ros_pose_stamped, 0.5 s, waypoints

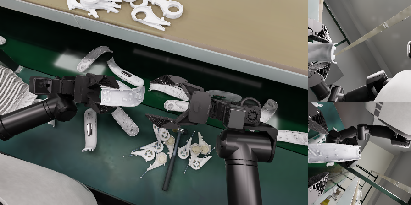R 334 -118 319, -16 99 -2, 84 15 52, 83. L 294 -52 362, -17 -83 53, -84 -15 -52, 41. Camera 146 -204 759, 38 13 -91, 33 -95 0
right_pose: {position: {x: 0.3345, y: -0.1180, z: 0.3188}, orientation: {x: -0.296, y: -0.649, z: -0.581, w: 0.392}}
right_gripper: {position: 0.0826}
left_pose: {position: {x: 0.2941, y: -0.0522, z: 0.3619}, orientation: {x: 0.168, y: -0.455, z: 0.741, w: 0.464}}
left_gripper: {position: 0.0408}

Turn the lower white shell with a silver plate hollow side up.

right_pose: {position: {x: 0.3275, y: -0.0773, z: 0.3189}, orientation: {x: -0.295, y: -0.652, z: -0.586, w: 0.381}}
right_gripper: {position: 0.0706}
left_pose: {position: {x: 0.2940, y: -0.0524, z: 0.3618}, orientation: {x: 0.168, y: -0.455, z: 0.741, w: 0.464}}
left_gripper: {position: 0.0305}
